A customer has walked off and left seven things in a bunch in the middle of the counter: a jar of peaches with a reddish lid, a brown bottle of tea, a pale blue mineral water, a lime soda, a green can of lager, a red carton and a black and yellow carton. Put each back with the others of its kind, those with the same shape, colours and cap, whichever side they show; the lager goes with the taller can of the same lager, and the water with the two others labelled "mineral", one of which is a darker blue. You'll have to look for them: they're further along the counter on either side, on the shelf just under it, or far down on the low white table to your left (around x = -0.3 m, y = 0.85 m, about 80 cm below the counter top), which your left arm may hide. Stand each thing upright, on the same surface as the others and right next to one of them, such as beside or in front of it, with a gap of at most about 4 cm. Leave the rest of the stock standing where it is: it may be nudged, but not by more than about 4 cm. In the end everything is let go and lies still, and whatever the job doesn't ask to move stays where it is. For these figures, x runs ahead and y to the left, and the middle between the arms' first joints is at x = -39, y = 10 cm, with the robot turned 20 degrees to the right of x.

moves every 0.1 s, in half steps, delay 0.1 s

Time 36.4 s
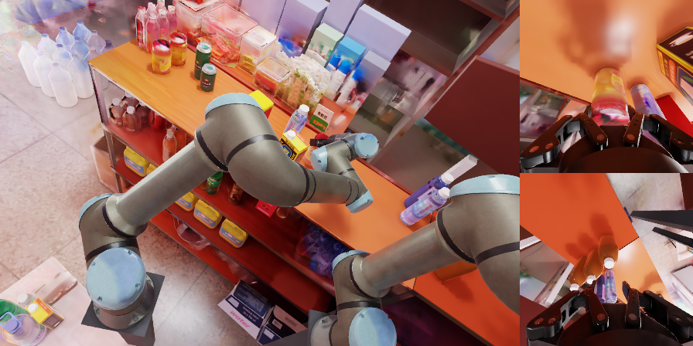C552 R738666339484587547405500468057 L617710449495577564400500491075

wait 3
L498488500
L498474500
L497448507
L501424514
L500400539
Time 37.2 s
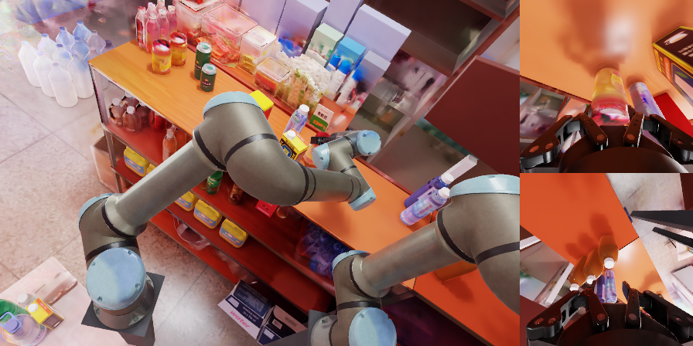C552 R738666339484587547405500468057 L617704449494577563400499491075

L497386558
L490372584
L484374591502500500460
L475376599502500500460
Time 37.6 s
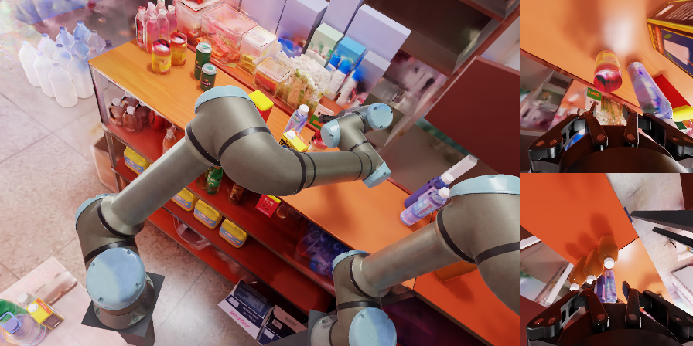C552 R738666339484587547405500468057 L616682462495577564400500491049

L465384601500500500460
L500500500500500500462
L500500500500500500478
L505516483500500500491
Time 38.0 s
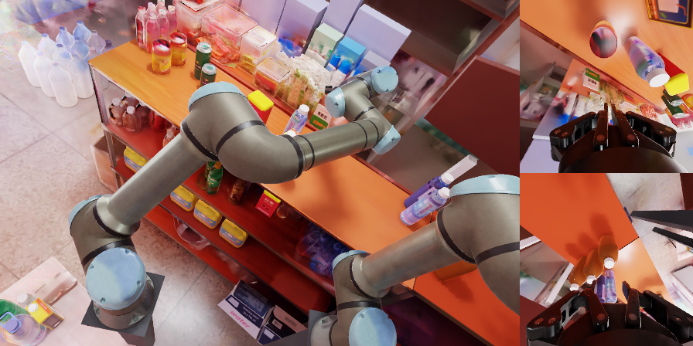C552 R738666339484587547405500468057 L614677467494577564400499492000

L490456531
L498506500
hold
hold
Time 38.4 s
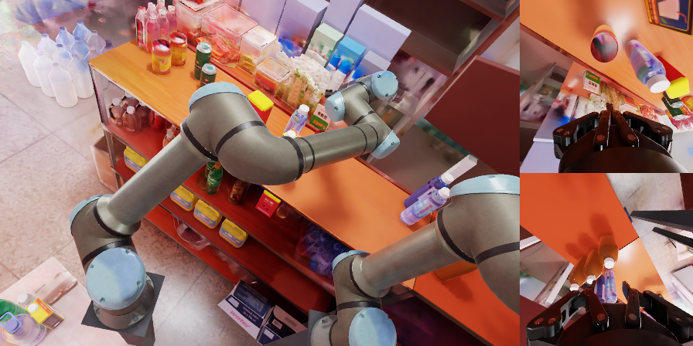C552 R738666339484587547405500468057 L613671471495577564400501491000

L502512489500500502540
L504524477500500502540
L507542462500498502540
L507544456500498500540
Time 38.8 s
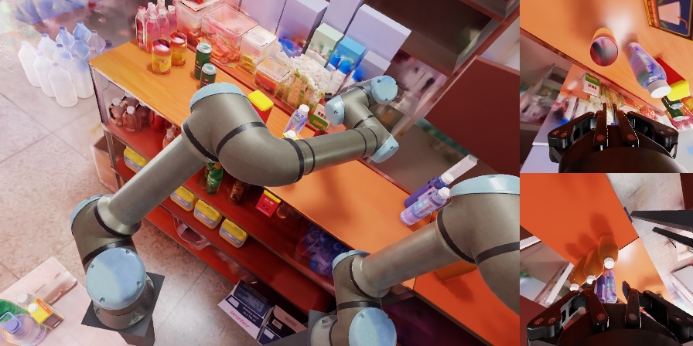C552 R738666339484587547405500468057 L614676468494577564400499491027

L509550451500498500540
L509552451500500500540
L509552451500500500534
L509554453500500500521
